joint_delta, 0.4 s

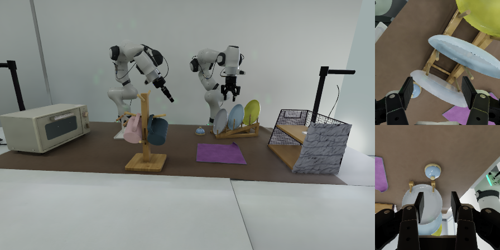R joints 11 -3 28 -117 41 126 96, 391 67 240, -15 56 -82, -97 -24 1, 40. L joints 33 -50 -21 -147 -17 99 -110, 309 457 238, 0 0 -100, 71 70 0, 70. Camera 1608 226 425, -96 -4 -28, -5 100 2

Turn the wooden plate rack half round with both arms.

R500500500500500500500499 L483508478414480594503474
